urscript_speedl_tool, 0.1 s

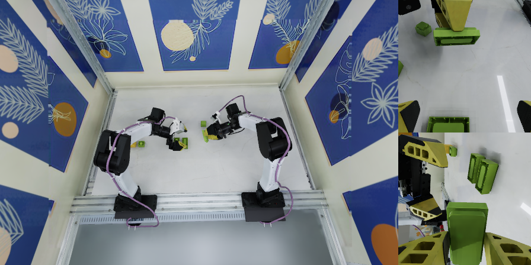R 28 861 483, -90 40 -18, 38 92 12, 31. L -82 855 466, 86 51 -4, 2 -10 -100, 92. Camera 965, -1 86 51, 100 1 0

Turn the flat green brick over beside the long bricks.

speedl(in_tool([-0.015, -0.009, 0.019, 0.36, 0.33, 0.35]), a=5) # right
rq_move(255) # right
speedl(in_tool([0.034, 0.004, 0.015, -0.04, 0.53, 0.00]), a=5) # left
rq_move(1) # left
